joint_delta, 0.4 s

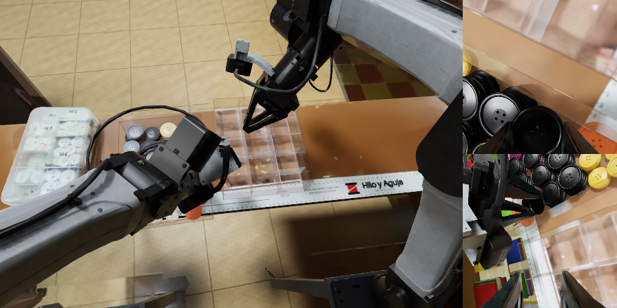R joints 19 122 107 -86 -42 -50, 318 -47 143, -34 59 -73, 79 -23 -56, 29. L joints -43 89 46 -23 -7 25, 258 64 40, 38 -19 -90, -86 -43 -27, 35. Camera 68 40 558, 41 -10 -91, -12 -99 5

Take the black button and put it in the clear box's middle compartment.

R500500500500500500499 L503453545418503501490
